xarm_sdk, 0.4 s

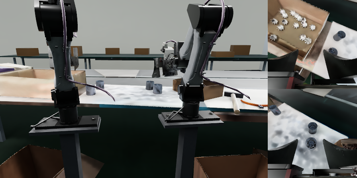R 333 -191 113, 90 37 -25, 38 -93 -1, 85. L 329 320 160, 88 17 -45, 20 -98 0, 84. Camera -565 52 286, 96 -10 -27, -11 -99 0
right.set_servo_cartesian([333.3, -190.9, 113.1, -177.9, -75.3, 20.1])
right.set_gripper_position(827)
left.set_servo_cartesian([328.8, 319.8, 159.7, 179.5, -63.4, 11.8])
left.set_gripper_position(816)

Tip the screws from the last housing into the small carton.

right.set_servo_cartesian([331.3, -191.6, 111.2, -178.6, -74.9, 20.7])
right.set_gripper_position(825)
left.set_servo_cartesian([328.7, 319.5, 159.9, 179.4, -63.3, 11.8])
left.set_gripper_position(818)
